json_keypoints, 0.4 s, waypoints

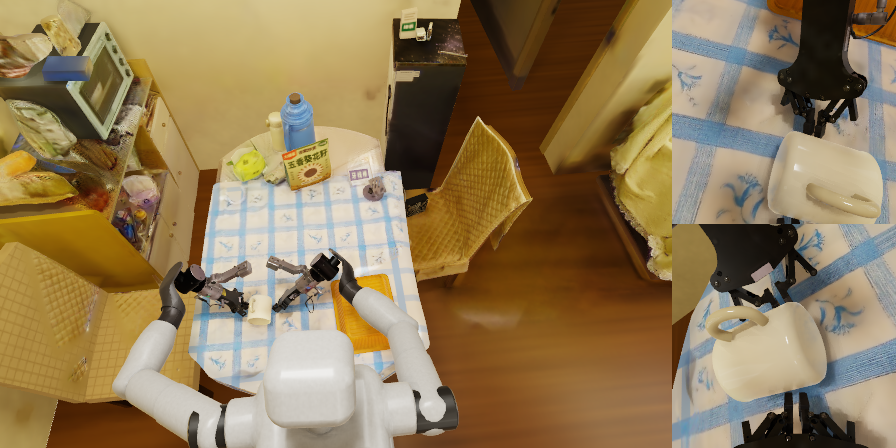R 408 162 38, -23 72 -65, 83 -21 -52, 6. L 421 269 40, -6 -51 -86, -95 -23 20, 6. Camera -94 -47 1373, 53 -2 -85, -7 -100 -3
{"right": {"points": [435.8, 75.3, 116.1, 397.3, 164.5, 44.5, 418.6, 159.2, 31.0]}, "left": {"points": [428.0, 330.0, 143.6, 408.5, 266.4, 42.9, 433.6, 272.3, 37.7]}}

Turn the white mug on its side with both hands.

{"right": {"points": [432.0, 69.5, 119.5, 392.0, 159.8, 49.9, 415.1, 154.4, 35.3]}, "left": {"points": [427.5, 330.7, 145.1, 405.8, 264.5, 46.4, 431.9, 269.8, 40.9]}}
